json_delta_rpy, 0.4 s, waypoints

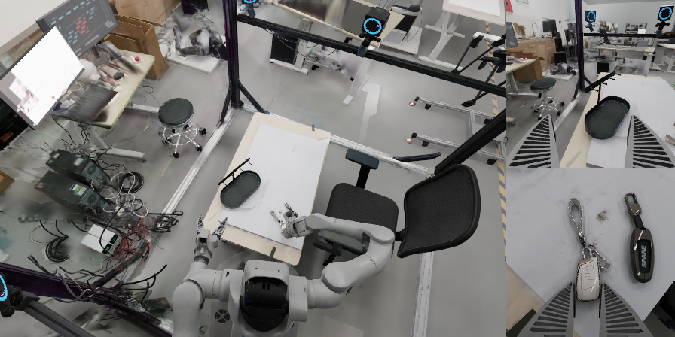R 370 -142 20, 20 9 -98, 44 -90 1, 40. L 337 249 256, 93 -3 -37, -3 -100 0, 119. Camera -101 41 1500, 51 3 -86, 8 -100 2

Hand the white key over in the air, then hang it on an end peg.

{"right": {"position": {"x": -0.8, "y": 0.2, "z": 0.0}, "rotation": {"roll": 0.1, "pitch": 0.2, "yaw": 0.0}, "grip": 0.00}, "left": {"position": {"x": 16.6, "y": -37.2, "z": -23.7}, "rotation": {"roll": -10.3, "pitch": 0.6, "yaw": -4.5}, "grip": 0.41}}
